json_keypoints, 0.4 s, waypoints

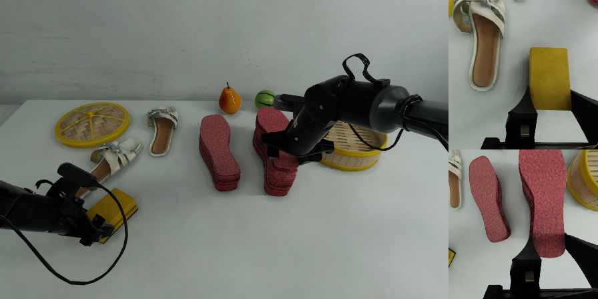R 432 -122 105, 38 9 -92, -4 -99 -11, 58. L 319 280 25, 41 -26 -87, -51 -86 2, 61. Camera 9 24 512, 74 -2 -67, -1 -100 1
{"right": {"points": [386.8, -132.7, 215.6, 433.7, -83.6, 109.2, 430.5, -161.2, 100.7]}, "left": {"points": [269.5, 311.2, 129.5, 298.5, 245.1, 25.4, 339.7, 314.5, 24.2]}}

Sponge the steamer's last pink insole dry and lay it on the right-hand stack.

{"right": {"points": [388.2, -133.5, 217.6, 436.1, -86.5, 111.3, 432.8, -160.8, 103.3]}, "left": {"points": [270.0, 310.7, 129.5, 301.5, 250.1, 24.9, 336.5, 309.7, 23.7]}}
